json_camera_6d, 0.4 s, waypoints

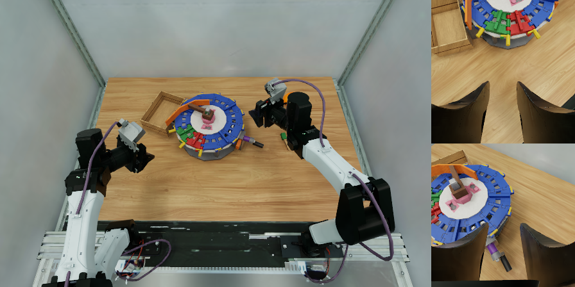R 143 -118 900, -57 -52 64, 81 -50 31, 47. L -220 29 829, 58 -35 73, 76 56 -34, 39. Camera 941, -2 -50 -86
{"right": {"position": [0.143, -0.118, 0.900], "rotation": [-0.160, -0.689, -0.707, 0.806, -0.504, 0.309], "gripper": 0.047}, "left": {"position": [-0.220, 0.029, 0.829], "rotation": [0.290, -0.753, -0.591, 0.758, 0.558, -0.338], "gripper": 0.039}}

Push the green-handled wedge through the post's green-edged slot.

{"right": {"position": [0.264, -0.099, 0.899], "rotation": [-0.094, -0.749, -0.655, 0.969, -0.221, 0.114], "gripper": 0.047}, "left": {"position": [-0.220, 0.029, 0.829], "rotation": [0.291, -0.752, -0.591, 0.758, 0.558, -0.337], "gripper": 0.040}}
